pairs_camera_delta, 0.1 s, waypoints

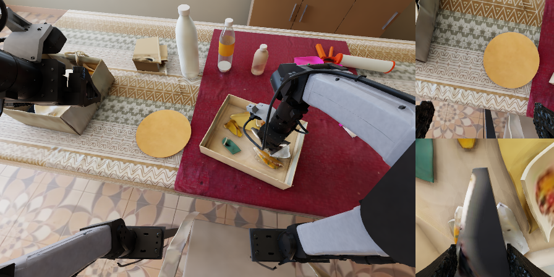R 200 7 535, 1 49 87, 73 -60 33, 49. L -274 -86 338, 2 2 100, 100 1 -2, 94. Camera 556, 0 -46 -89

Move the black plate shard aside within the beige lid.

R: position x=+37 y=+10 z=+22 rotation rx=+1.4 ry=-1.5 rz=-2.8 grip=-6 | L: position x=+0 y=+0 z=+0
